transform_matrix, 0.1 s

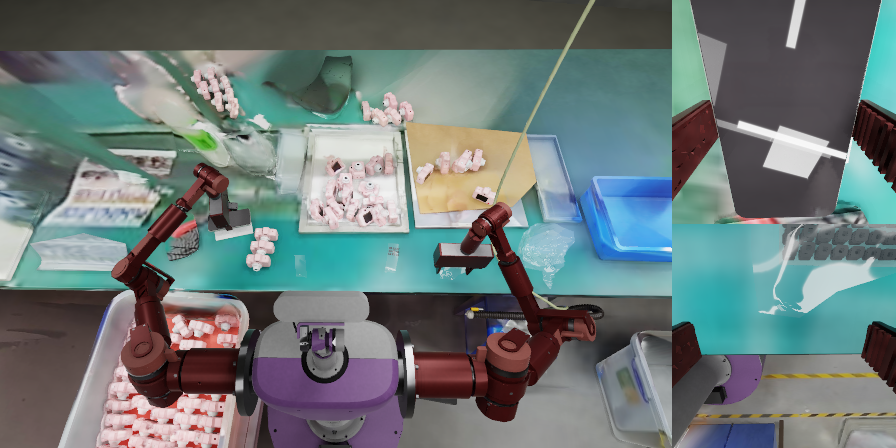R 375 -401 79, -1 1 -100, -2 -100 -1, 92. L 588 404 45, 0 -1 -100, -98 -21 1, 75. Camera -113 -39 1284, 48 3 -88, 2 -100 -2
right matrix: 1.000 -0.015 -0.015 0.375 -0.015 -1.000 0.012 -0.401 -0.015 -0.012 -1.000 0.079; gripper: 0.092
left matrix: 0.206 -0.979 -0.005 0.588 -0.979 -0.206 -0.011 0.404 0.010 0.007 -1.000 0.045; gripper: 0.075

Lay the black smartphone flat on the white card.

right matrix: 1.000 -0.016 -0.014 0.376 -0.016 -1.000 0.011 -0.402 -0.015 -0.011 -1.000 0.081
left matrix: 0.204 -0.979 -0.006 0.587 -0.979 -0.204 -0.011 0.404 0.009 0.008 -1.000 0.044; gripper: 0.067
